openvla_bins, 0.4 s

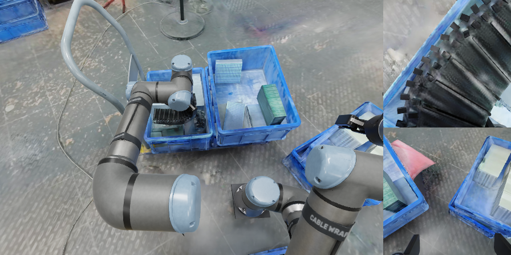R 473 11 597, 25 3 97, 88 41 -24, 88. L -31 -75 1007, 1 49 87, -68 -64 37, 62. Camera 1261, -1 -48 -88

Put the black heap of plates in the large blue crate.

128 128 128 128 128 128 255 128 123 123 128 128 128 64
